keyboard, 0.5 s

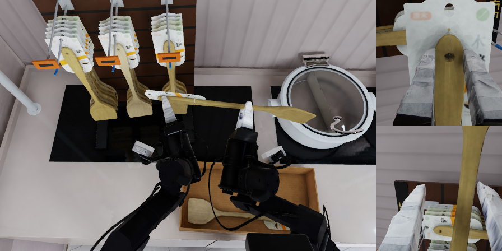R 141 605 320, 24 -17 96, -5 98 18, 49. L -58 606 339, -32 -24 92, 4 -97 -24, 25. Camera 1042, 0 91 42, 100 0 0

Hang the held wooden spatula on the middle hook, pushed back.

R> r17 s7 i3 q6 l21 L> a49 f11 w1 k2 q11 j2 x25
